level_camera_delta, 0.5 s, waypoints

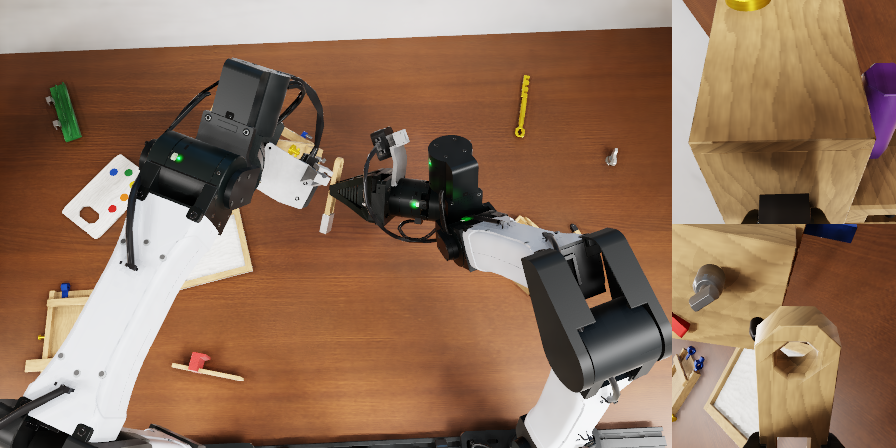R 6 772 361, -92 28 26, 38 72 57, 17. L -116 618 356, -10 78 62, -45 52 -72, 14. Camera 896, 0 93 37, 100 0 0

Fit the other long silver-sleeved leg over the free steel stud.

R498481490506496502483 L500500500500500500486
